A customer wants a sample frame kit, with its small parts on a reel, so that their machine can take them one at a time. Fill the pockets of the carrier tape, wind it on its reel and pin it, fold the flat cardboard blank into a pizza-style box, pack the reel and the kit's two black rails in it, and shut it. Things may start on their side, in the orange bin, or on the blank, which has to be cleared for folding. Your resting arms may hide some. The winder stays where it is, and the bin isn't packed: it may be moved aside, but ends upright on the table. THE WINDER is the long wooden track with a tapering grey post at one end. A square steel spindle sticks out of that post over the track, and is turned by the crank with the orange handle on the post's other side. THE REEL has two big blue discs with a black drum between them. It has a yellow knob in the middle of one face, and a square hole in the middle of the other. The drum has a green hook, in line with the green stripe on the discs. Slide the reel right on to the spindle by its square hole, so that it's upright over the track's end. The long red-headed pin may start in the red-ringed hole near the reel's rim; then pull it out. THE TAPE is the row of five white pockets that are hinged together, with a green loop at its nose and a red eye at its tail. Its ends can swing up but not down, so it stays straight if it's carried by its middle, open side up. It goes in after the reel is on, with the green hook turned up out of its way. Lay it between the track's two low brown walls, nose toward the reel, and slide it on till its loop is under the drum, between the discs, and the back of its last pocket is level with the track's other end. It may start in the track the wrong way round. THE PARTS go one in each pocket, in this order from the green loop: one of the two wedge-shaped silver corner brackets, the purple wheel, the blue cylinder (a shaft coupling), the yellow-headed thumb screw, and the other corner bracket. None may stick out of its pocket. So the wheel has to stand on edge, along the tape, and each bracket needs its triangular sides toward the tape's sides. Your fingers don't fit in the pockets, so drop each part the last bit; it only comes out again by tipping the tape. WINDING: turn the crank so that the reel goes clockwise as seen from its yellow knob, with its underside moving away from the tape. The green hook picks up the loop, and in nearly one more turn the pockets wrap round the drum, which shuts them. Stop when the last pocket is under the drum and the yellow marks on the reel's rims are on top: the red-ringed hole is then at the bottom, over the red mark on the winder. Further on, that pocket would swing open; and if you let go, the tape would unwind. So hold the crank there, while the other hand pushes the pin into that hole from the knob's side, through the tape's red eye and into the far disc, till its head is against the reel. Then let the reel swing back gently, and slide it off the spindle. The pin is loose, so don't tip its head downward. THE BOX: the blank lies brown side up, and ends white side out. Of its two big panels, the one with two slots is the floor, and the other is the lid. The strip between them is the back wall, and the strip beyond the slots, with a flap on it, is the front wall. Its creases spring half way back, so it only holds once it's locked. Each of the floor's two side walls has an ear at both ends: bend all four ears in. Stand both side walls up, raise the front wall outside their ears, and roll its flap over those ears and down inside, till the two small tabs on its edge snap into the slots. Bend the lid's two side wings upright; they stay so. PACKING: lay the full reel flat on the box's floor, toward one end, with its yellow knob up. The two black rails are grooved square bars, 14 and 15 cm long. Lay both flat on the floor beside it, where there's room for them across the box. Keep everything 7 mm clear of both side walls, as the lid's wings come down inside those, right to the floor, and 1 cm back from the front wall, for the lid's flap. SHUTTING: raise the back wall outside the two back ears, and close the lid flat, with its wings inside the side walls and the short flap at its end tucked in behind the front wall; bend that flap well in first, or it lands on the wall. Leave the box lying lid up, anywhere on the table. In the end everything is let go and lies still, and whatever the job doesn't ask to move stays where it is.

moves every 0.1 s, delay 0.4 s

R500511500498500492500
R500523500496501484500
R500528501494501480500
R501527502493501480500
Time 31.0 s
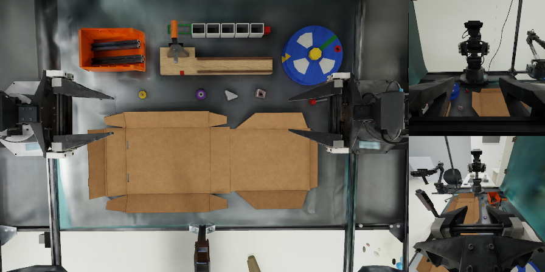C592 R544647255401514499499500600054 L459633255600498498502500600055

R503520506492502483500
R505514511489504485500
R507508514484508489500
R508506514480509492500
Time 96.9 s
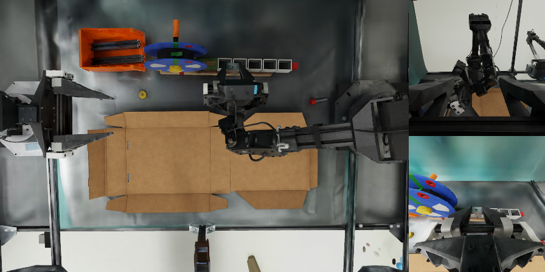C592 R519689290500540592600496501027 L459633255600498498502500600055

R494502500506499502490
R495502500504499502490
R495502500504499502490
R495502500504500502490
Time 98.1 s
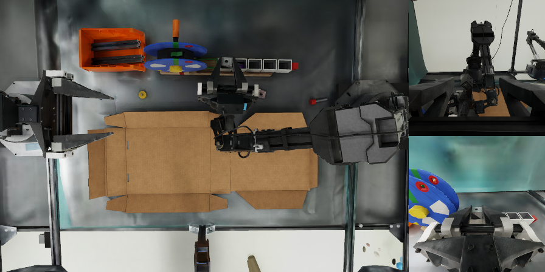C592 R517693293502516599600498498027 L459633255600498498502500600055

R499498500
hold
hold
R501501500
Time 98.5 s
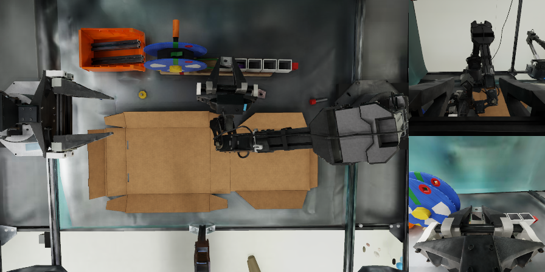C592 R516692293502515599600500498027 L459633255600498498502500600055

R501503500
R501503500
R501503500
R501503500
R501502500
R501502500
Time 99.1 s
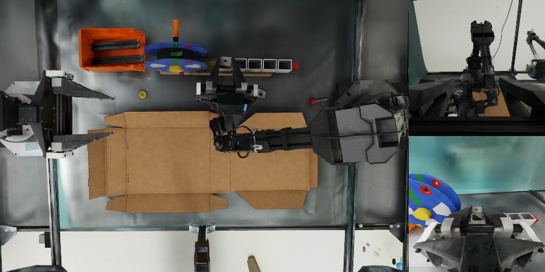C592 R516692293502515599600501498027 L459633255600498498502500600055

R501502500
R501502500
hold
R501504500
R501507500
R501509500
R500509500
R500509500
R500509500
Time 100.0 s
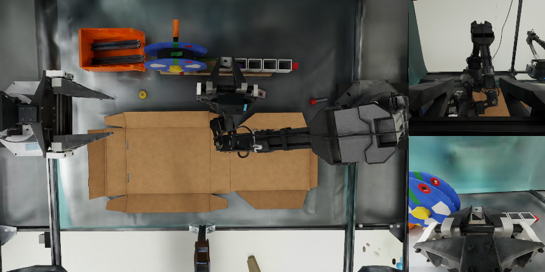C592 R516693293502515599600500498027 L459633255600498498502500600055

R500506500
R499503500
hold
hold
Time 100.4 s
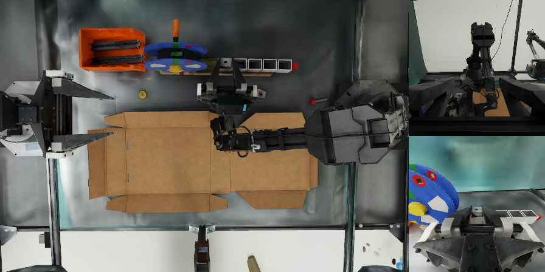C592 R517696293502515599600500498027 L459633255600498498502500600055

hold
hold
R499499500499500501514
R499499500499500501511
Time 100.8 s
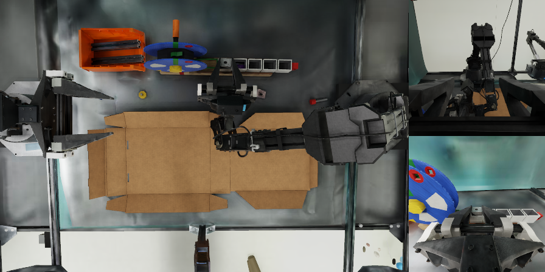C592 R517698293501514599600499499027 L459633255600498498502500600055

R500499500500500501509
hold
hold
hold
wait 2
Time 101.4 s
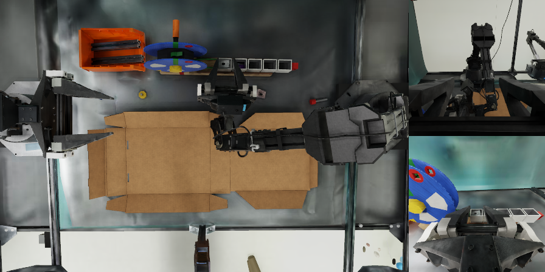C592 R517698293501515599600500499037 L459633255600498498502500600055

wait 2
R499484498499499500500 L498512500500500507500
R498470497498499499500 L497523500500500513500
R499468496 L497523500500500513500
R496477485492496498483 L495526500500500515500
R491485473486493496483 L494531500500500518500
R487490465482490495490 L490534500500500521500
R484493462482489495500 L488534500500500521500
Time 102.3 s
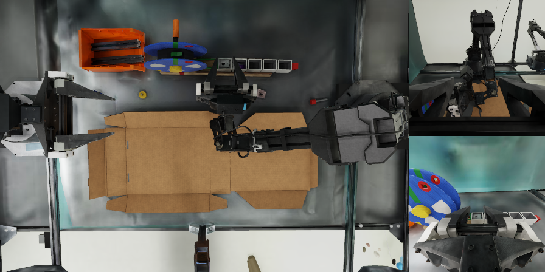C592 R516691293501516599600500499037 L459639255600510498502500600055

R480495463481489496500 L485532500500500521500
R478496465481490497500 L483530500500500521500
R472499467481490497500 L481529501500500521500
R468500468481490497500 L480527501500500521500
